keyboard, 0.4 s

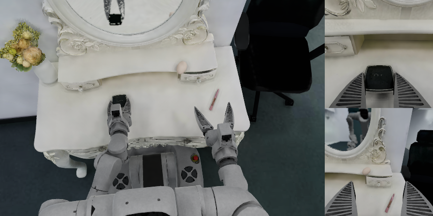R 178 1006 397, -10 34 94, 99 -3 11, 119. L -215 1214 505, -12 56 82, 99 1 14, 70. Camera 1237, -1 93 37, 100 1 0

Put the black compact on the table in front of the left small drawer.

R> x1 L> a3 r24 s2 x5
